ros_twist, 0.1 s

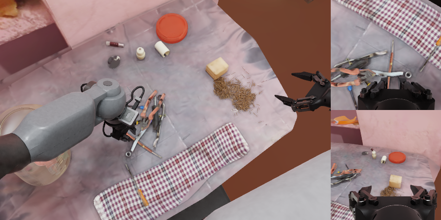R 301 -448 257, 75 33 -56, 40 -92 -1, 89. L 407 11 85, -15 -11 -98, -59 81 0, 25. Camera 124 30 1110, 29 -15 -95, -45 -89 0

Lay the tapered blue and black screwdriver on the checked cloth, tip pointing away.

right_twist: {linear: {x: 0.000, y: 0.000, z: 0.000}, angular: {x: 0.00, y: 0.00, z: 0.00}}
right_gripper: {position: 0.089}
left_twist: {linear: {x: 0.240, y: -0.084, z: 0.001}, angular: {x: 0.00, y: -0.06, z: 0.69}}
left_gripper: {position: 0.026}
